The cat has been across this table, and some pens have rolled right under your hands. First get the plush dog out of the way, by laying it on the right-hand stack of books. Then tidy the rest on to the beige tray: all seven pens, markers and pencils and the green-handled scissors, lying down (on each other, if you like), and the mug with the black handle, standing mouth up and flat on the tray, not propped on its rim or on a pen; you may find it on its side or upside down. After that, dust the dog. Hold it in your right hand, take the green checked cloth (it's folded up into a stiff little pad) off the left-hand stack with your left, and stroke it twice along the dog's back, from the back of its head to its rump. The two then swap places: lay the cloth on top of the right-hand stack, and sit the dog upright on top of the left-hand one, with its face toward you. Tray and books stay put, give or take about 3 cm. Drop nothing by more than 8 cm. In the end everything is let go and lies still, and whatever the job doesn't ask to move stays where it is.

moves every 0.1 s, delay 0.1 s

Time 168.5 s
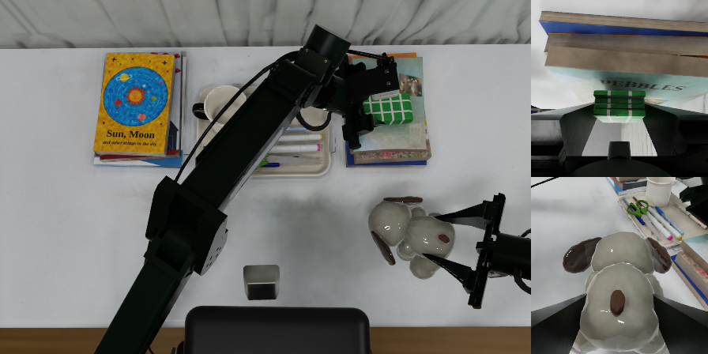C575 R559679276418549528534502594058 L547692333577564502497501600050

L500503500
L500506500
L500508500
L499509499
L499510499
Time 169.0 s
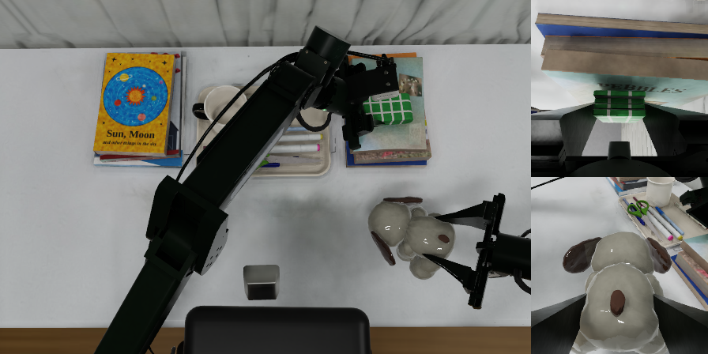C575 R559679276418549528534502594058 L547694333577564502497501600050

L499508499
L499508500
L499509500
L498510499
L497513499500499502490
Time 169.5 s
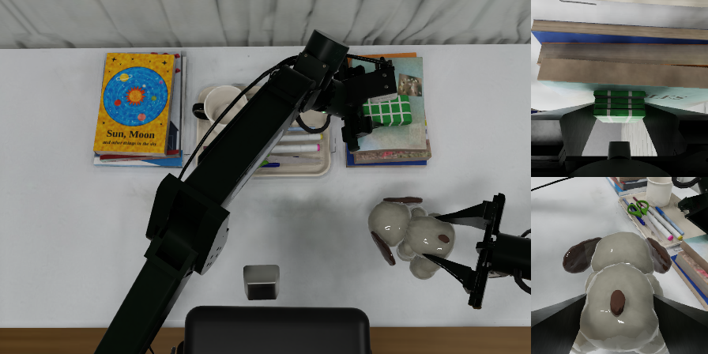C575 R559679276418549528534502594058 L548695333578562502497500600050

L500500500500500500490
L500500500500500500490
L499502499
L500502499
L499502499
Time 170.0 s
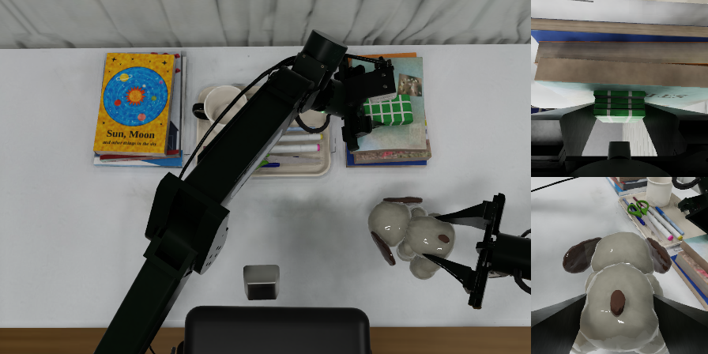C575 R559679276418549528534502594058 L548695333579561502498500600050

L499502499
L499502499500500501525
L499502499500500501525
L499502499500500501521
hold
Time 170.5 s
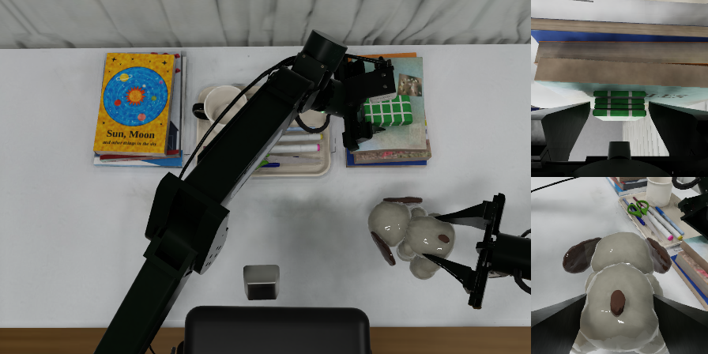C575 R559679276418549528534502594058 L548695333580561502498500600072

L491488499
L482474498
L471466495507504498506
L464465491514508495506
L456475483524514492500
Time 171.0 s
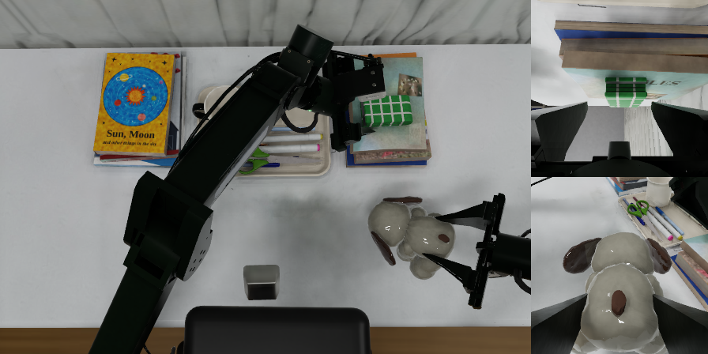C575 R559679276418549528534502594057 L540688331579561501500497600078

L451481477532519489500
L451481475538521488500
L451480476540520488500
R482498508501498503490 L451480476541518488500
R465495515502495505490 L450481474541517489500
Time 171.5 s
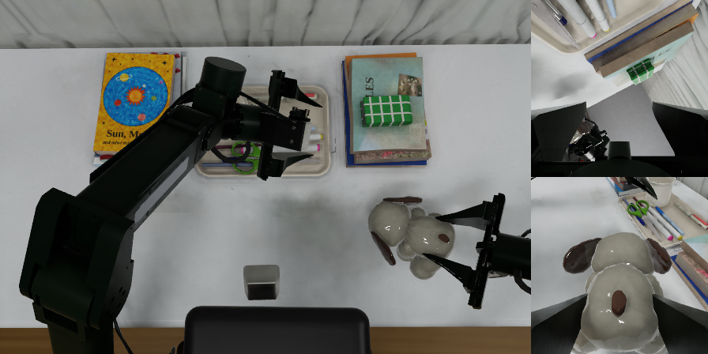C575 R558679276417549528533502594057 L515680319588547506521449583079

R448493523502493509490 L449482473542516490500
R442492528502494511490 L449482472542515490500
R439491531503494512490 L451483473540512491500
R440491532503495512490 L454485474538510491500
R443491530503495512490 L463487477533508493500
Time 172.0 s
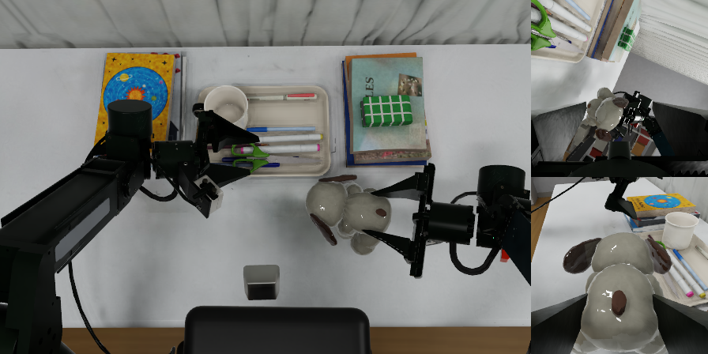C575 R532676286408535518519502598057 L491672307595528510523408532079

R447491529503496512490 L469489480527506494500
R457492525502497510490 L479492484519505496500
R464491521503498508490 L485495487513503497500
R476492516503499506490 L494496491506502499500
R483493513503499505490 L498497495
